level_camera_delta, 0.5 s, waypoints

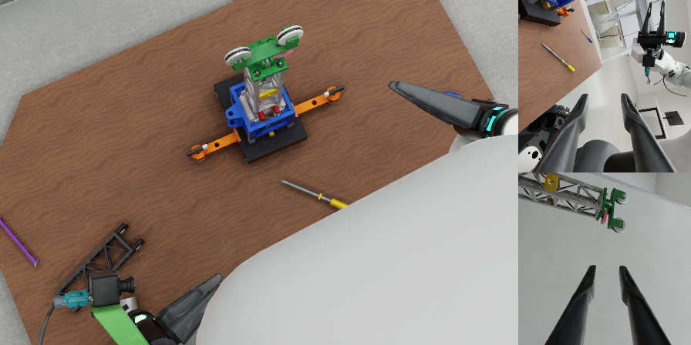R 141 580 179, -92 -17 35, 5 -94 -35, 21. L -49 666 -3, 72 13 68, 35 -92 -19, 29. Camera 817, 0 99 17, 100 0 0

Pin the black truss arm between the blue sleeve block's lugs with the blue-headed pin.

R550533522539476450499 L500500500500500500499
